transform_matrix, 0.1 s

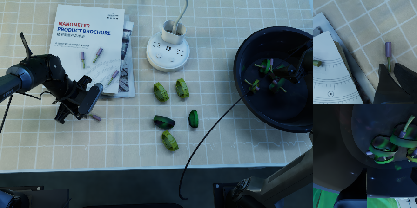R 386 -455 89, 33 37 -87, -75 66 0, 78. L 252 129 18, -18 -32 -93, -88 47 2, 20. Camera 5 -1 851, 31 -8 -95, -1 -100 9
right matrix: -0.568 -0.754 0.329 0.386 -0.655 0.656 0.374 -0.455 -0.499 -0.003 -0.867 0.089; gripper: 0.078
left matrix: -0.433 -0.882 -0.185 0.252 -0.823 0.471 -0.317 0.129 0.366 0.015 -0.930 0.018; gripper: 0.020

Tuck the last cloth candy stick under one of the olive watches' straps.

right matrix: -0.414 -0.872 0.262 0.370 -0.772 0.488 0.407 -0.381 -0.483 -0.033 -0.875 0.118; gripper: 0.079
left matrix: -0.426 -0.884 -0.192 0.248 -0.825 0.467 -0.320 0.127 0.372 0.023 -0.928 0.012; gripper: 0.021
